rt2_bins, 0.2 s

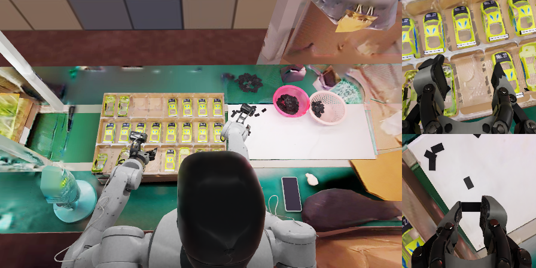R 548 -213 111, 47 -33 -82, -55 -83 2, 27. L 424 254 181, 72 -17 -68, -22 -98 1, 65. Camera 29 29 1281, 39 -2 -92, -3 -100 1

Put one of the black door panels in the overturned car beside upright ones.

0 128 128 129 128 128 128 255 129 138 131 128 125 127 121
